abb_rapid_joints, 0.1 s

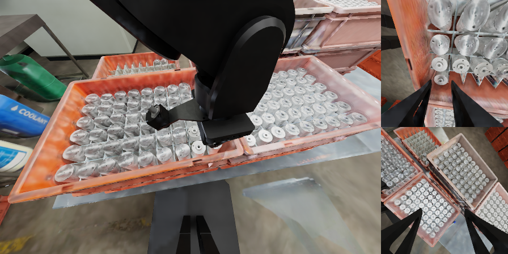R joints -134 55 96 -89 -113 20 86, 532 -253 527, 45 33 -83, 81 -55 22, 84. L joints 123 -6 -108 129 -46 -26 51, 317 -22 230, -10 -5 -99, 97 20 -10, 39. Torso joints 80. Base. Camera 218 25 444, 50 0 -87, 0 -100 0
T_ROB_R: MoveAbsJ [-134.0,55.5,95.5,-89.5,-113.3,19.9,86.2], vmax, fine, tool0;
T_ROB_R: g_MoveTo 83.8;
T_ROB_L: MoveAbsJ [123.1,-6.0,-108.1,129.4,-46.0,-25.7,50.7], vmax, fine, tool0;
T_ROB_L: g_MoveTo 38.7;
Set_torso [80.0];
Set_base [0.0,0.0,0.0];

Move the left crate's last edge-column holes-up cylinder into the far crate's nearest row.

T_ROB_R: g_MoveTo 84.5;
T_ROB_L: MoveAbsJ [123.1,-5.6,-108.8,129.4,-46.0,-25.4,50.3], vmax, fine, tool0;
T_ROB_L: g_MoveTo 38.6;
Set_base [-0.2,-0.1,0.0];
